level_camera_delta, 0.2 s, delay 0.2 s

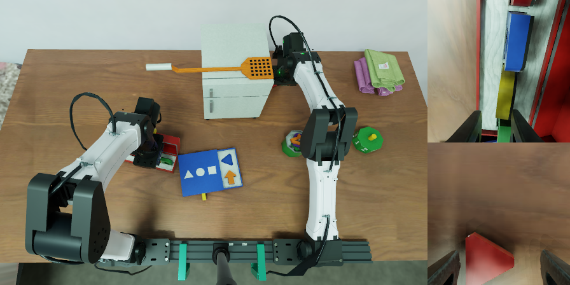R 254 766 537, -2 92 40, 100 0 3, 59. L -179 728 209, -1 100 -3, 17 3 98, 23. Camera 794, 1 94 34, 100 -1 0

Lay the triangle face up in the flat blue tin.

R495511496498501499501 L499457518509500502499
